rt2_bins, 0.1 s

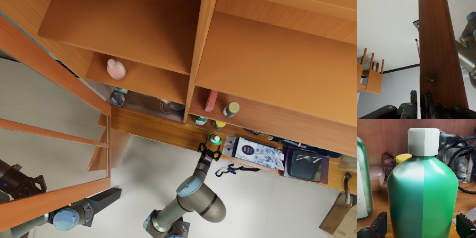R 608 -421 496, 92 -23 -32, -24 -97 0, 86. L 197 212 1062, -42 -74 -53, 87 -50 0, 12. Camera 444 -223 1919, 18 4 -98, 22 -98 0

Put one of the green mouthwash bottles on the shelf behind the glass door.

0 132 127 127 128 128 128 4 128 128 128 128 128 128 221
